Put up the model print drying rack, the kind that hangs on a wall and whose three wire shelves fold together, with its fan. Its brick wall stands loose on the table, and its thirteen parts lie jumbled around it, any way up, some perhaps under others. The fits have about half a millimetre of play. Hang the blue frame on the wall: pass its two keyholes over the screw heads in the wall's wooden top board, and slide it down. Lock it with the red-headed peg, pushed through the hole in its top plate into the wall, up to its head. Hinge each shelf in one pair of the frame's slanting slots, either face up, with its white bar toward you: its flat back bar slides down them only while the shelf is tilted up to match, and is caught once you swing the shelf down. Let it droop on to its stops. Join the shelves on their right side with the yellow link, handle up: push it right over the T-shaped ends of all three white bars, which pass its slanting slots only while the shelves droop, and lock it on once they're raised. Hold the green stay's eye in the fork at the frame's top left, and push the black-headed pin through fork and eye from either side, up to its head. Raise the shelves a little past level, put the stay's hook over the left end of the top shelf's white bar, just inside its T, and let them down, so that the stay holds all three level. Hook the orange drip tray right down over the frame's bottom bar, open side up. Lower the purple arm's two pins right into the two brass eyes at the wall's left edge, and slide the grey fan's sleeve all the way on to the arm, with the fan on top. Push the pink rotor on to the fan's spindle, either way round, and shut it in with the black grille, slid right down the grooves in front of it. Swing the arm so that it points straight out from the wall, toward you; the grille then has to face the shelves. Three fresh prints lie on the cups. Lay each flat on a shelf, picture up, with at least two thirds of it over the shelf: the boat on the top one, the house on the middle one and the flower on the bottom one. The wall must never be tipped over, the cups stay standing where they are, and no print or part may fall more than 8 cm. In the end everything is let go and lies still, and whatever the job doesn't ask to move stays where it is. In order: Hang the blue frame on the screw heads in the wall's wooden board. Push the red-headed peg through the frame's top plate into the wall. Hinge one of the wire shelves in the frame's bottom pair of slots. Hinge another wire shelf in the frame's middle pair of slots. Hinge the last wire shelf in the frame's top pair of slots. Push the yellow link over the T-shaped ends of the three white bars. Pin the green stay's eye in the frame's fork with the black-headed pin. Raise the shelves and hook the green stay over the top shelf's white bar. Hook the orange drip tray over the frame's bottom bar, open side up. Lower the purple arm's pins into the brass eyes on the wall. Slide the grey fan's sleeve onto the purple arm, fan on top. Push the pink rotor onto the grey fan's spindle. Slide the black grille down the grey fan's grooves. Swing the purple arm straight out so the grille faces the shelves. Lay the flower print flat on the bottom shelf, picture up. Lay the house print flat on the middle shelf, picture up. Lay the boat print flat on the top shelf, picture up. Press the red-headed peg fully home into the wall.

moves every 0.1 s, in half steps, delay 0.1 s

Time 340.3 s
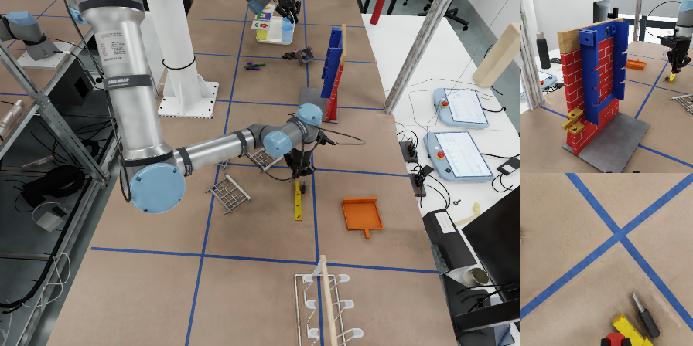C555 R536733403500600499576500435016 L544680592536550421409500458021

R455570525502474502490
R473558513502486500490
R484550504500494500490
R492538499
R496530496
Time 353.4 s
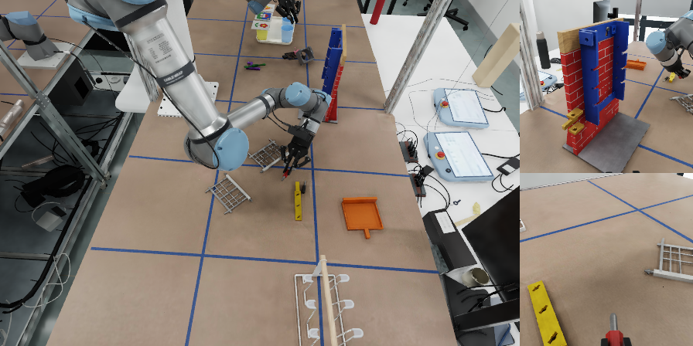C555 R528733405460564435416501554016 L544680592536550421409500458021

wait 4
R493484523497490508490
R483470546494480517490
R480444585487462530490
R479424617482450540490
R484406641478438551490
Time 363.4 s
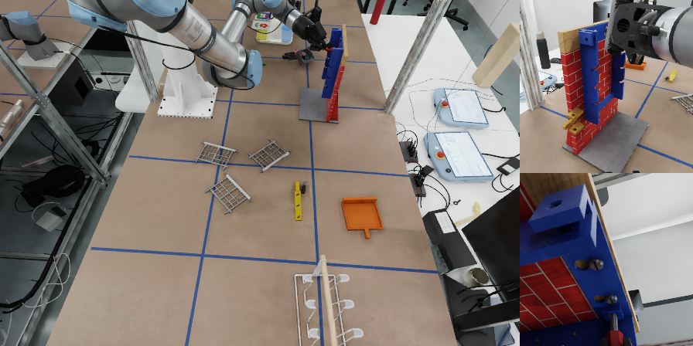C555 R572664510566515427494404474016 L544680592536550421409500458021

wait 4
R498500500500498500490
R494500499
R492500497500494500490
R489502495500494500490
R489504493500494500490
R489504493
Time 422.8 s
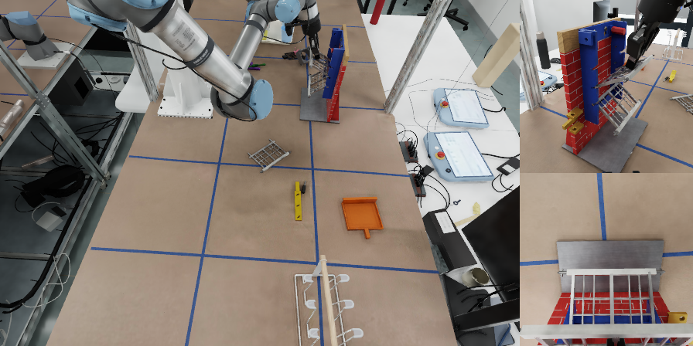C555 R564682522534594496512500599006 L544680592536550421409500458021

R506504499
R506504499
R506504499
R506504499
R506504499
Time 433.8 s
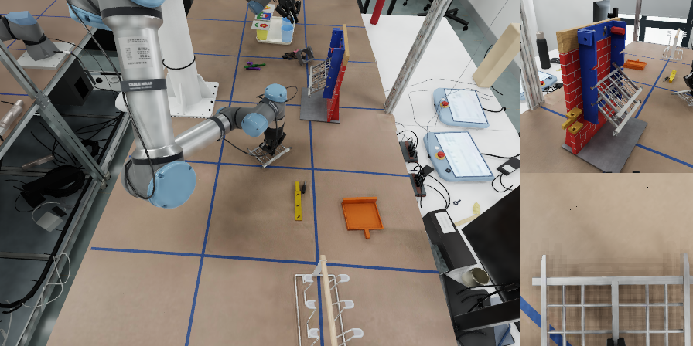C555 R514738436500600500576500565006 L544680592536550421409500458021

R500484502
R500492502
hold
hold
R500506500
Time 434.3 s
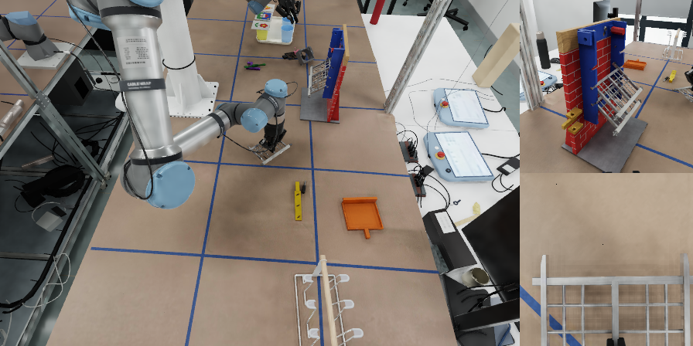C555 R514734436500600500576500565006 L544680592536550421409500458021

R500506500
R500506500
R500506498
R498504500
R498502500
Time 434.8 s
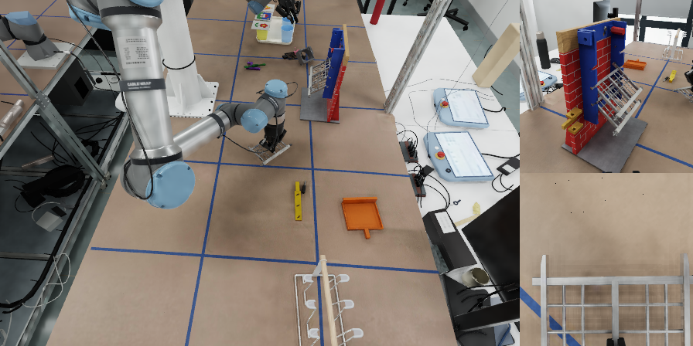C555 R515735436500600500576500565006 L544680592536550421409500458021

hold
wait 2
R498502498500518500494
R494504497500536500494
R488506497500564500494
R483510496500588498494
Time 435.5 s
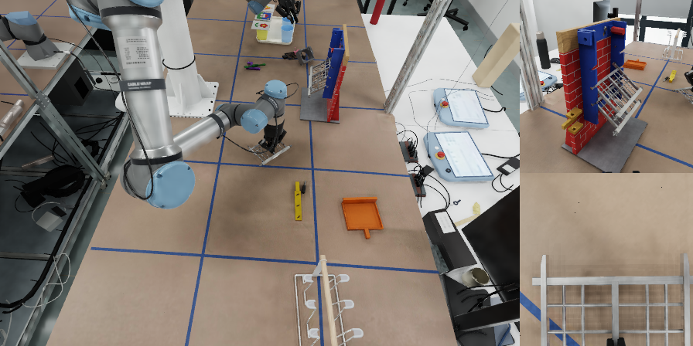C555 R514736436500600500580500560006 L544680592536550421409500458021

R479512496500606498494
R477512497502618498494
R475514497502622498494
R475518497502624498494
R479528496502606500494
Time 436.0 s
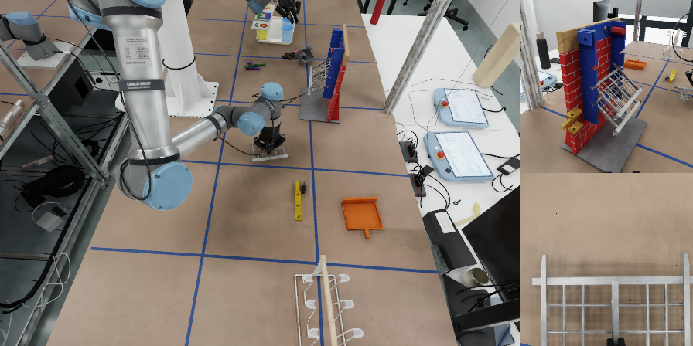C555 R511738435501600500599499511006 L544680592536550421409500458021

R484538498502586500494
R490542499500558500494
R494544499500534500494
R496536498500518500494
R498528500500508500494
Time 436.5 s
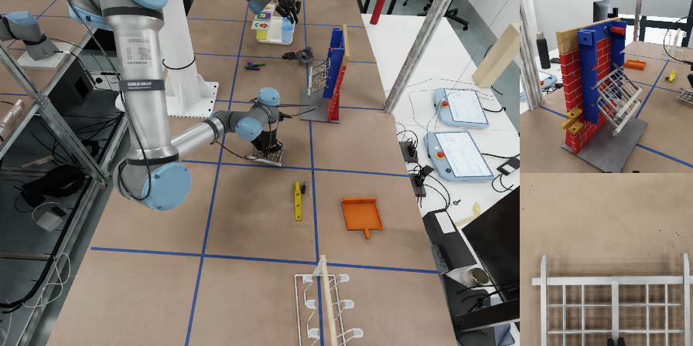C555 R509743435501600500595499470006 L544680592536550421409500458021

R500518502
R500510502
R502506502
hold
hold
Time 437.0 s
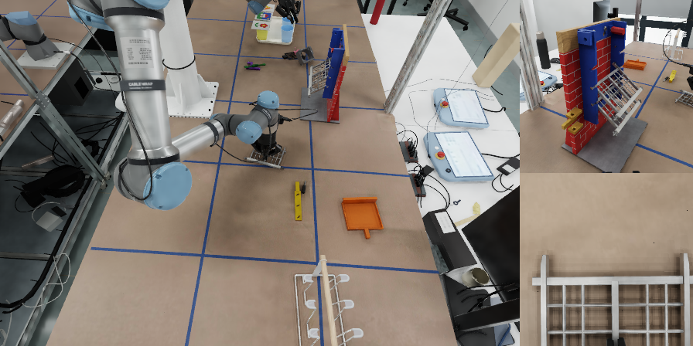C555 R508746435501600500595499467006 L544680592536550421409500458021

hold
hold
hold
R500498500500500500514
R500498500500500500514
R500498500500500500514
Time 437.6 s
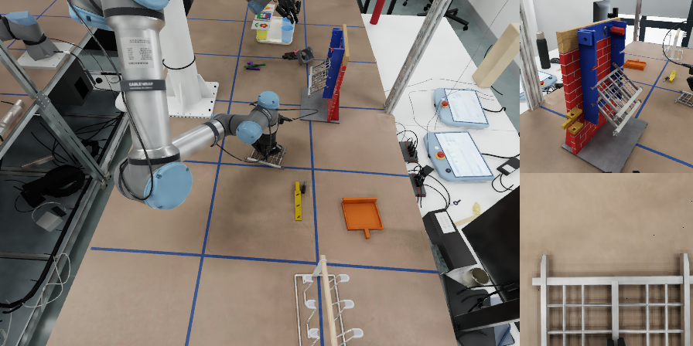C555 R509746435501600500595499467006 L544680592536550421409500458021

R500498500500500500514
R500498500500500500506
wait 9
R498480498
R498460498
R498436496508500497500
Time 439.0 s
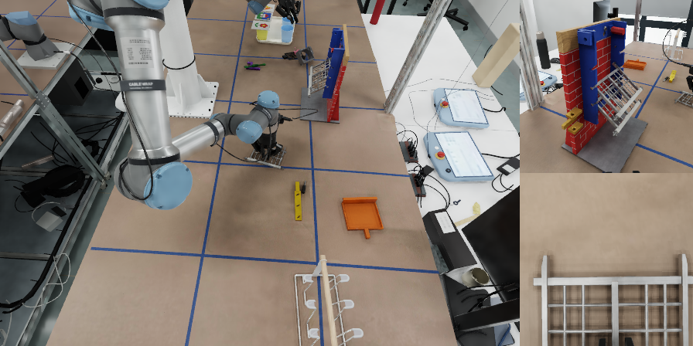C555 R509745435501600500595499467020 L544680592536550421409500458021

R497418494513500494500
R495416489529500491500
R494420487541500485500
R492436481556500481500
R491450477566500478500
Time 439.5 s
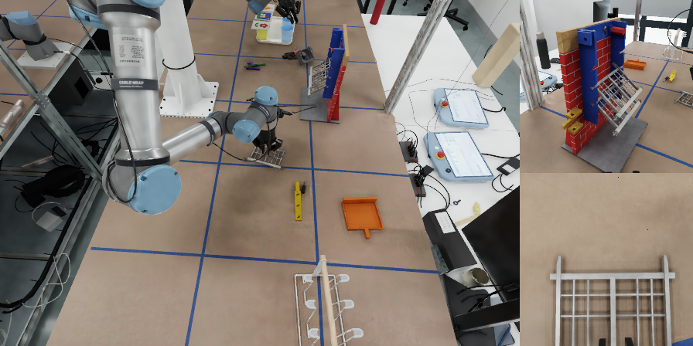C555 R508734434505599510595499467020 L544680592536550421409500458021

R489470475572500476500
R488490469576500475500
R486510467576500475500
R484526466576500475500
R484542468570500478500
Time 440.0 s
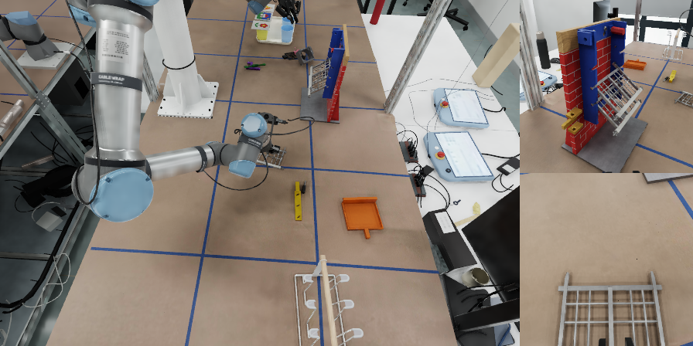C555 R508731431517587545594499467020 L544680592536550421409500458021

R484552470564500479500
R488552479551500484500
R490548483539500488500
R493534489525500493500
R495522494516500496500
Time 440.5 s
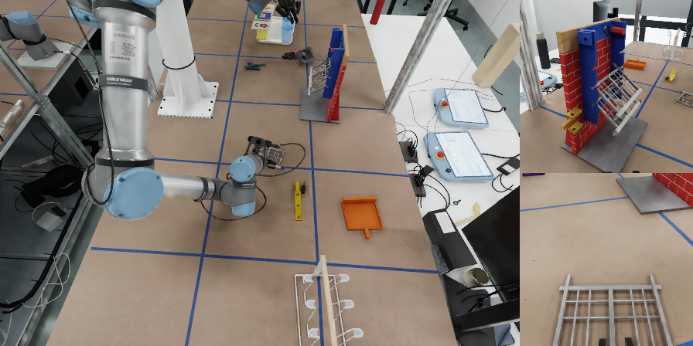C555 R506738427525568569594499467020 L544680592536550421409500458021

R496514498508500497500
R498508500
R498504500
hold
hold
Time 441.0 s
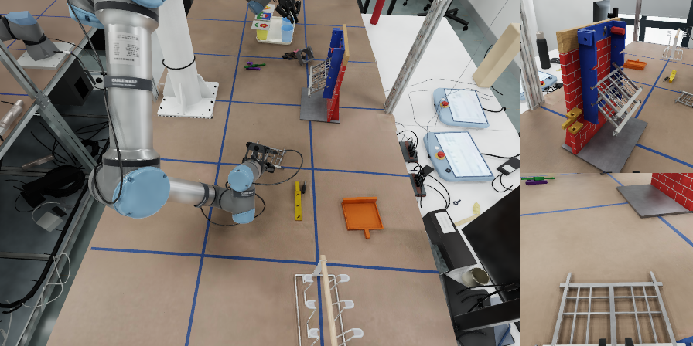C555 R506740426526564573594499467020 L544680592536550421409500458021

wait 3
R503504512
R506506521
R509508529
R512508533
R511510529
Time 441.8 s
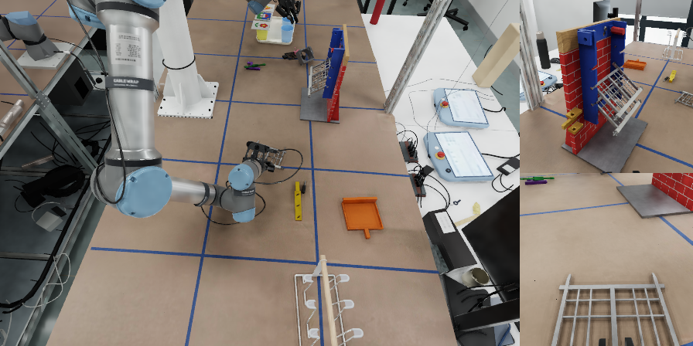C555 R506740429526564573594499467020 L544680592536550421409500458021

R509510527
R509512523
R508514521
R508516519
R506516517
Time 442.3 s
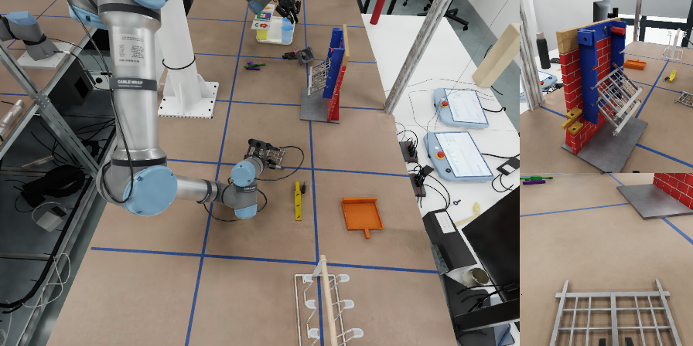C555 R508742433526564573594499467020 L544680592536550421409500458021

R506516517
R506516517
R506512513500498500480
R503508508500498500480
R502504504500498500480
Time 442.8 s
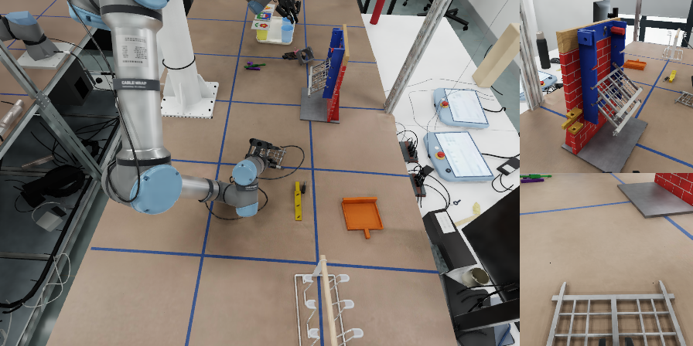C555 R508744435526564573594499467020 L544680592536550421409500458021

hold
R500500500500500500493
R500500500500500500494
R500500500500500500494
hold
R500482500
R500466500
R500438498
R500416496
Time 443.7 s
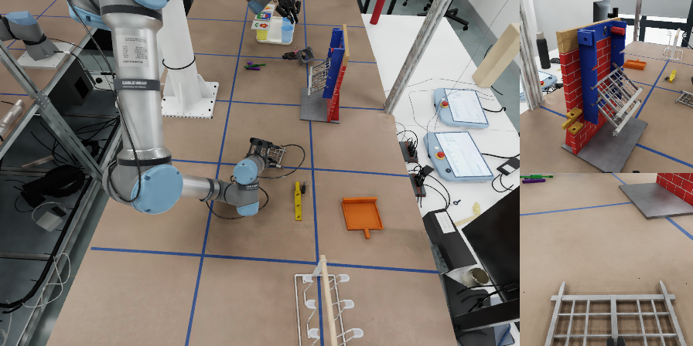C555 R509743436525564573595500468006 L544680592536550421409500458021

R500428498
R500446498
R500468498
R500482498
R500492498
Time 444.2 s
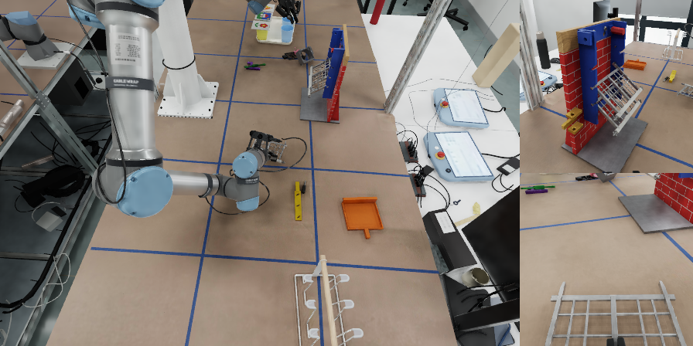C555 R509734436525564573595500468006 L544680592536550421409500458021

R500496498
hold
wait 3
R510486521498508504494
R521470542495518507494
R537442576493532513494
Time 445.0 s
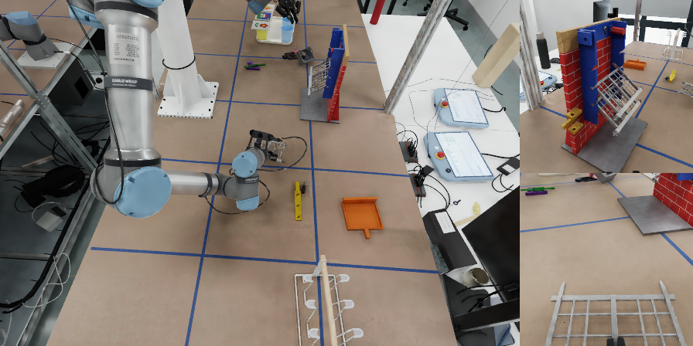C555 R509733436526564572594500467006 L544680592536550421409500458021

R546420603490544517494
R556402622488552519494
R560390636486558522494
R563384642486560522494
R565380646486562522494
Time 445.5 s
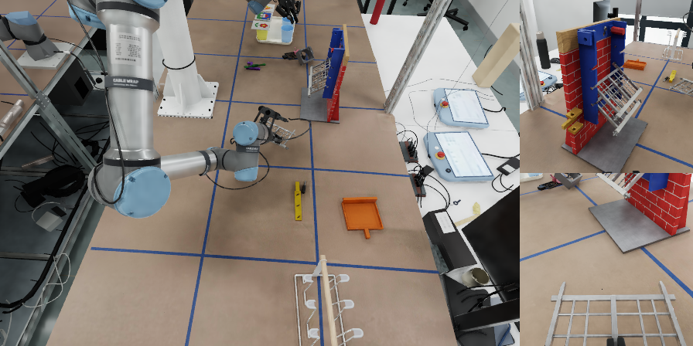C555 R517722451535570562584505446006 L544680592536550421409500458021

R565378646486562522494
R565378646486562522494
R565376646486562522494
R563376646486562522494
R563376646487564524494
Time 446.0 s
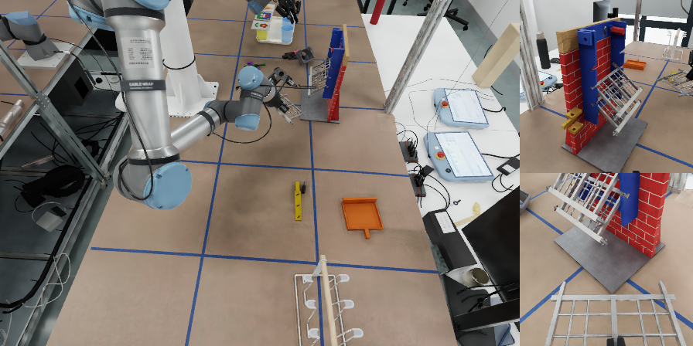C555 R527704473544579543561509422006 L544680592536550421409500458021

R563376646487564524494
R563376646487564524494
R563374646486564522494
R563374646486562522494
R565374646484564522494
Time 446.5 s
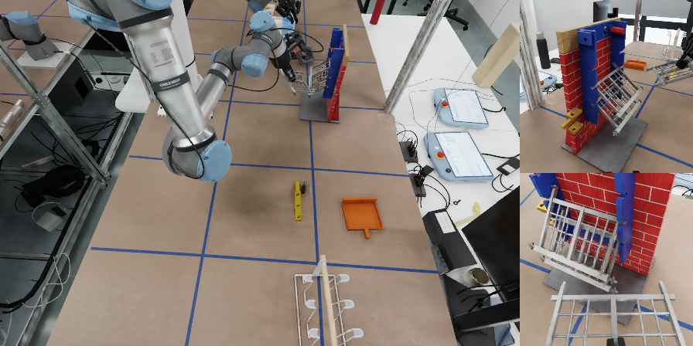C555 R537687495544587523531509405006 L544680592536550421409500458021

R565376644486562522494
R565378642486562522494
R562396622488554519494
R560414604490546517494
R551442573493532511494
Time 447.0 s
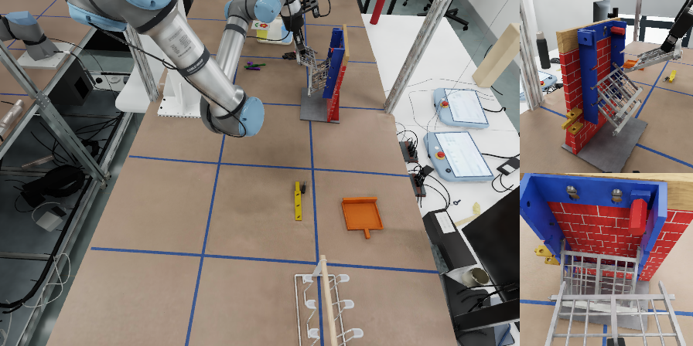C555 R547670516538592503499503400006 L544680592536550421409500458021

R543468545495520507494
R537486524496512504494
R533500510498506502494
R527504505
R522506501
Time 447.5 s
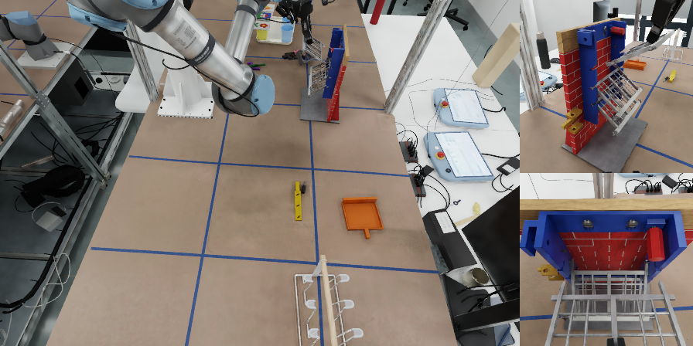C555 R554665523534594496488500401006 L544680592536550421409500458021

R518504502
R514504500
R508500501
R506500501
R502498502
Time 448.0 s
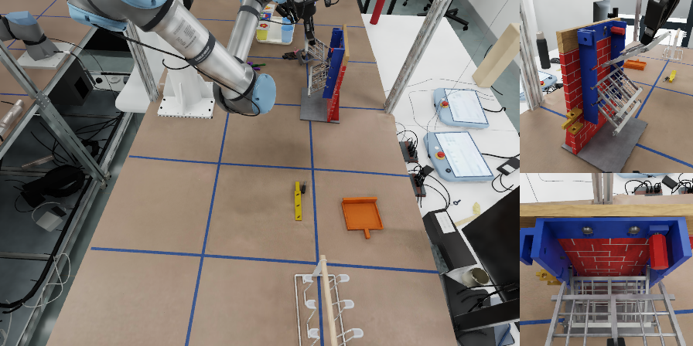C555 R556666523534594496488500401006 L544680592536550421409500458021

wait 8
R504500500
R506500501
R512504501
R516506500
R520510500
R524512499
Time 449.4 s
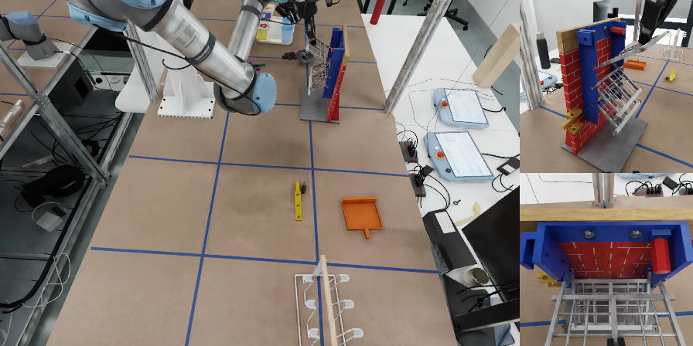C555 R558666523534594496488500401006 L544680592536550421409500458021

R524514499
R524514497
R522512498
R518510498
R512508499
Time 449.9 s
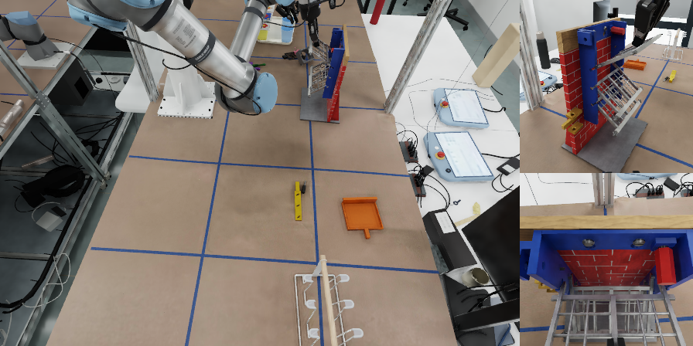C555 R561668523534594496488500401006 L544680592536550421409500458021

R508506499
R504504500
hold
hold
hold
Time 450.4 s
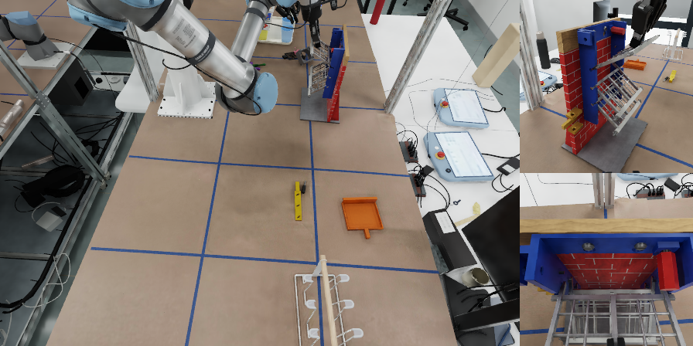C555 R562669523534594496488500401006 L544680592536550421409500458021

hold
R502500500
hold
R504502498
R504502498
R506504499
R506504499
R508504499
R508504499
R508504499
R506504499
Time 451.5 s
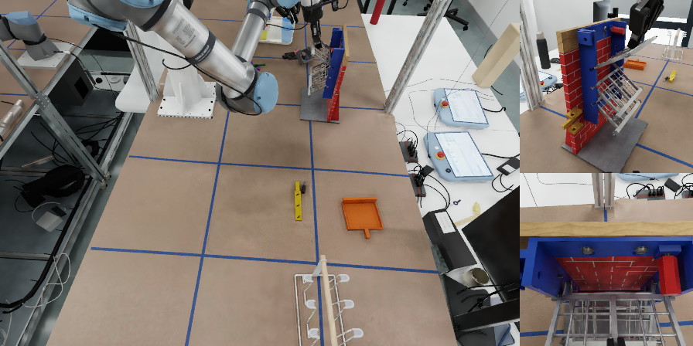C555 R563670523534594496488500401006 L544680592536550421409500458021

R506504499
R506504499
R506504499
R508504499
R506502499
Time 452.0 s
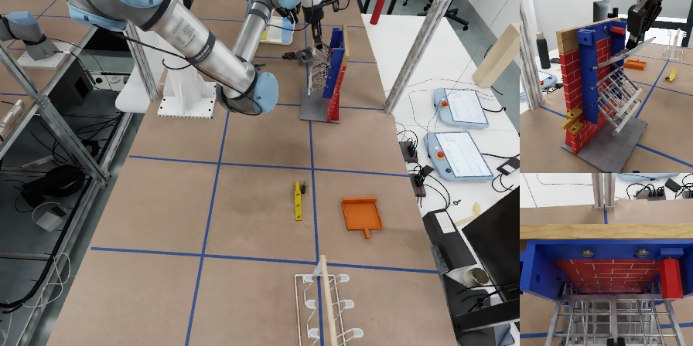C555 R564670523534594496488500401006 L544680592536550421409500458021

R506504499
R506502499
R506504499
R506504499
R506504499
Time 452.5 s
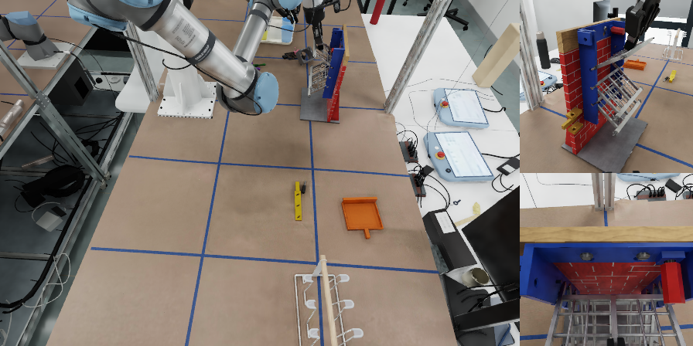C555 R565671522534594496488500401006 L544680592536550421409500458021

R506504499
R504502500
hold
hold
hold
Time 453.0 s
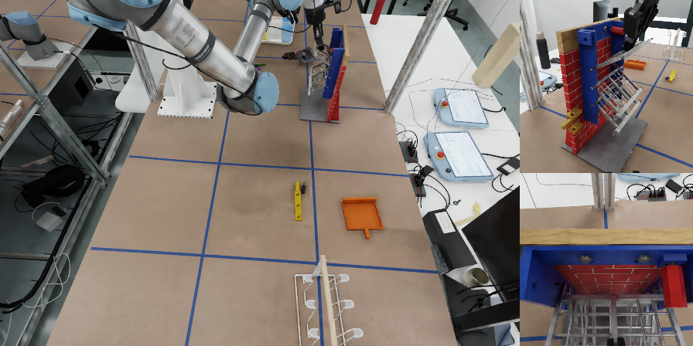C555 R566672522534594496488500401006 L544680592536550421409500458021

hold
R498502500499500494494
R496504500499500490494
R494508501498500480494
R490512501497500474494
R488516501496500466494
R486518502496500462494
R486522502495500458494
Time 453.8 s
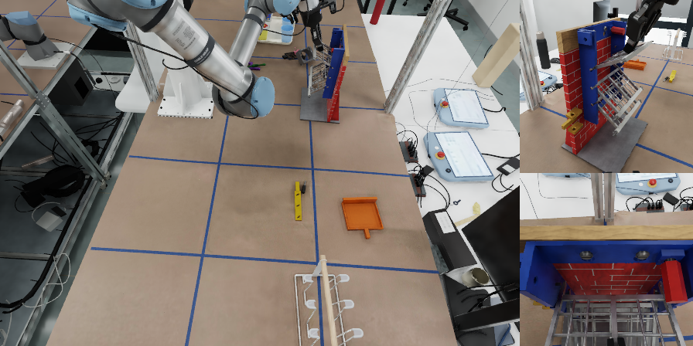C555 R566673522543590495488500401006 L544680592536550421409500458021

R486522502495500456494
R488524501495500454494
R488524501495500454494
R490524501495500454494
R490526501495500454494
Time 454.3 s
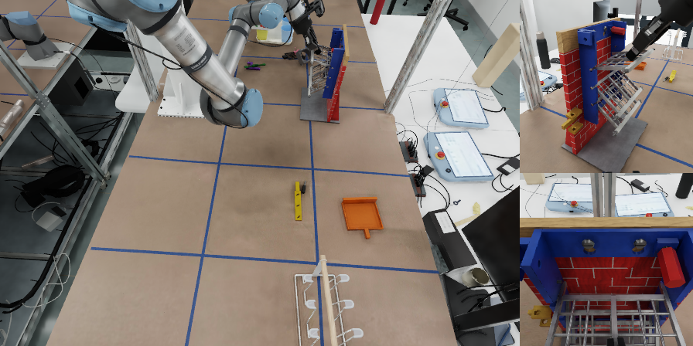C555 R564676523563578492488500401006 L544680592536550421409500458021

R492526501495500454494
R494526501495500454494
R494526501495500454494
R496528500495500452494
R498528498495500452494
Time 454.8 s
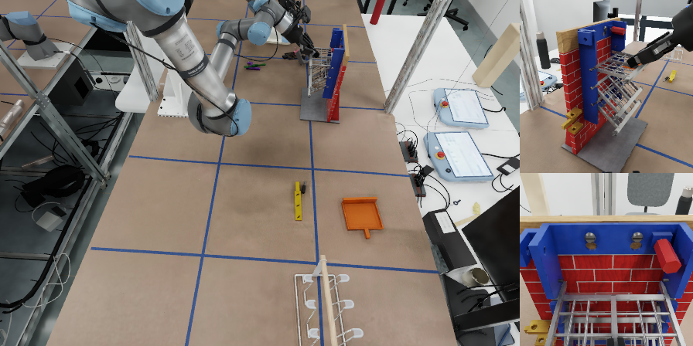C555 R564680523579560490488500401006 L544680592536550421409500458021

R500528498494502450494
R500526498495502452494
R502526498495502452494
R502522498495500458494
R502520498496500464494
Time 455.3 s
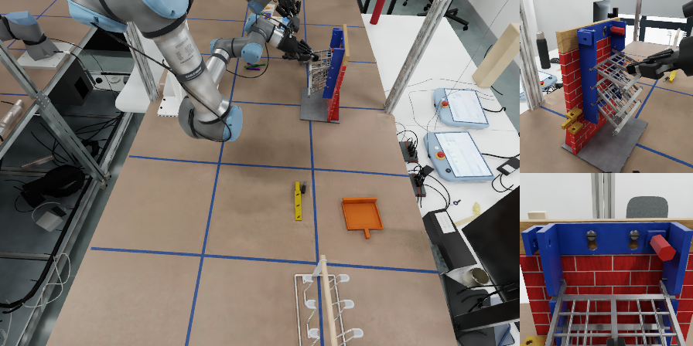C555 R564683523592538488487500401006 L544680592536550421409500458021

R500514498497500474514
R498508498498500484512
R498506498499500492512
R498504498500500496512
R496504500
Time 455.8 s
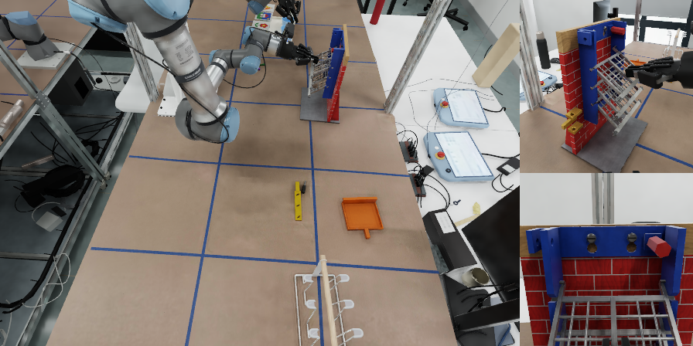C555 R565685523596526488487501401016 L544680592536550421409500458021

R496504500
hold
hold
hold
hold
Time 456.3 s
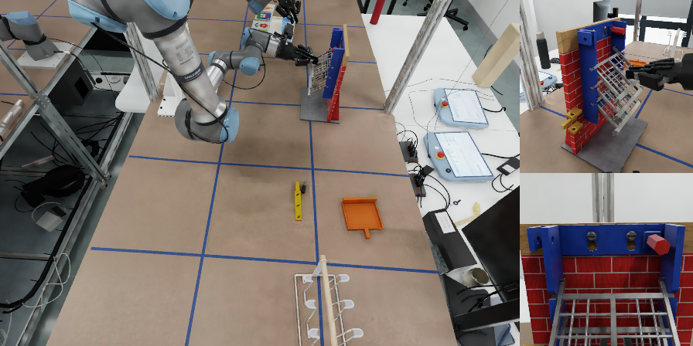C555 R564686523596526488487500401017 L544680592536550421409500458021

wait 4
R484492502
R468488504
R454488501
R444488500498498500500
R444496484495494507500
R446502470489490511500
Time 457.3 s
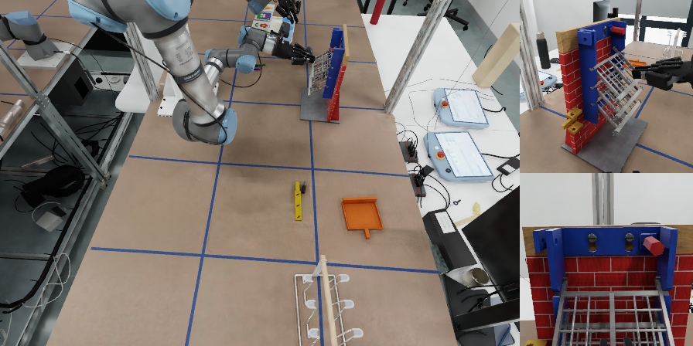C555 R560684523596526488488500401017 L544680592536550421409500458021

R455514445484484516530
R464524428480480522530
R473534402475474527530
R479542384474470533530
R483548365468466538516
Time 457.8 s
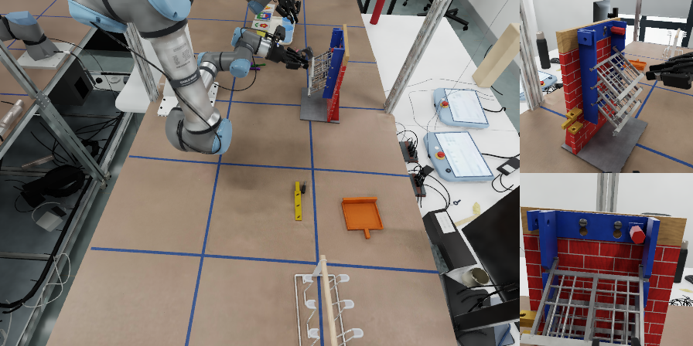C555 R553687514594534494496491400039 L544680592536550421409500458021

R483554353466462540500
R483562331461456547500
R481568313456450551500
R478574293452446558500
R475578281450442560500
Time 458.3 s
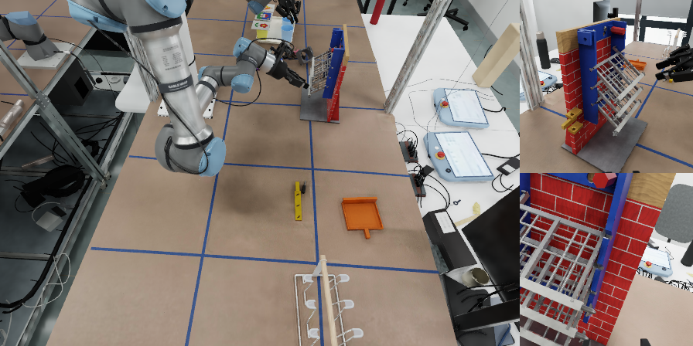C555 R551696491584555503520475405047 L544680592536550421409500458021

R472580274449442562500
R471582268447440564500
R471582266447440564500
R471582264447440564500
R471584262447440566500
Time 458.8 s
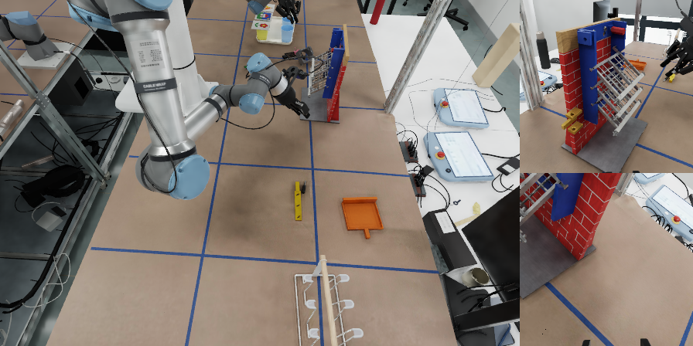C555 R547708458559580506557464426047 L544680592536550421409500458021

R473586260447440566500
R472586258447440566500
R472584258447440566500
R472584258447442566500
R473582260447442566500
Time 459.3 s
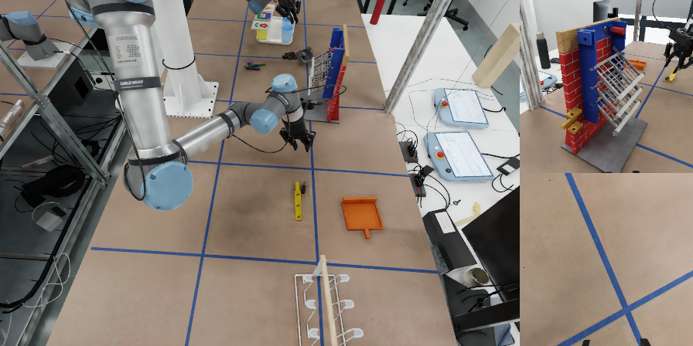C555 R543721422528596494587472459047 L544680592536550421409500458021

R477576279452446560500
R479568301458452555500
R484552343467462544500
R488540377474470535500
R493526420482480522500
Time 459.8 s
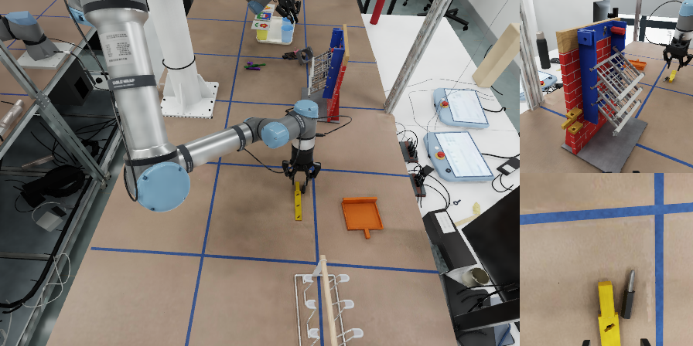C555 R539732390503597475599494489047 L544680592536550421409500458021

R497516452489488513500
R499508474495494507500
R502504486
R503502492
R504502496
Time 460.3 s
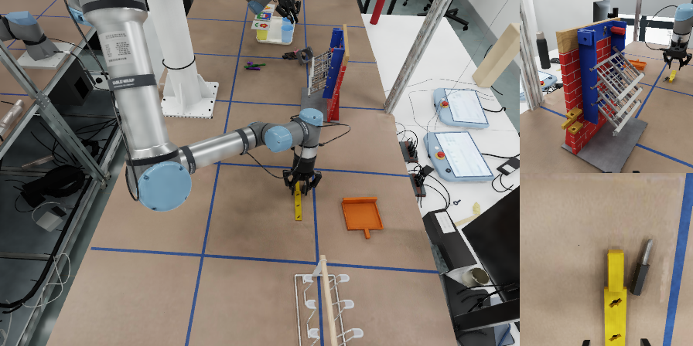C555 R538735383497595470600501495047 L544680592536550421409500458021

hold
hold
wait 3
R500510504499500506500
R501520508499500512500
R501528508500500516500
